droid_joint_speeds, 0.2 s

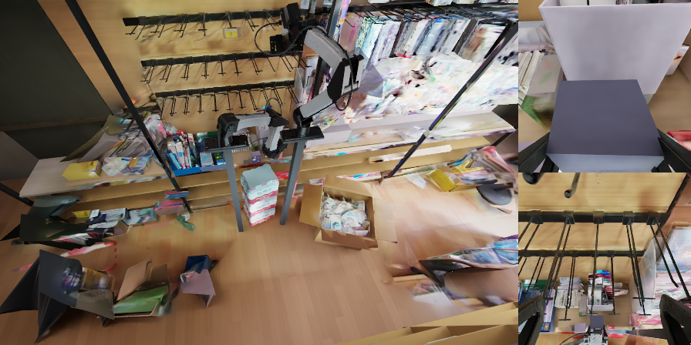R joints 24 53 66 -49 20 13, 274 -132 806, 83 -1 -55, 0 -100 2, 98. L joints -66 198 92 57 -54 -42, 281 -100 159, 90 -3 -44, -3 -100 0, 71. Camera -742 163 1234, 59 -11 -80, -18 -98 0

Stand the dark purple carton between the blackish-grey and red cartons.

[0.00, 0.00, 0.00, 0.00, 0.00, 0.00, 0.00, 0.06, 0.31, 0.39, -0.03, 0.11, 0.05, 0.38]
